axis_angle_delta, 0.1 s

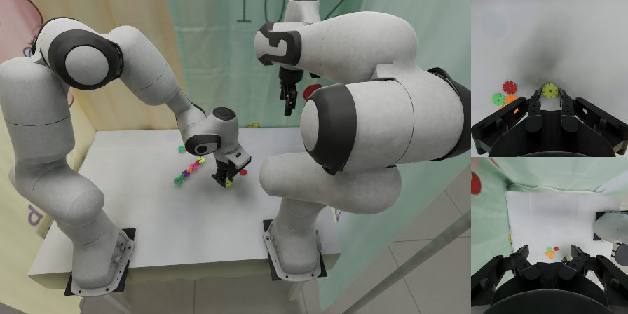R 328 -315 308, 0 1 -100, -100 3 0, 85. L 228 -103 38, 0 0 -100, -70 72 0, 30. Camera -404 -96 863, 67 -4 -74, -7 -100 0

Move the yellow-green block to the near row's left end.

left position: -1.1 0.6 -0.6; rotation: -0.03 -0.55 0.84 0.8; gripper: 1.7
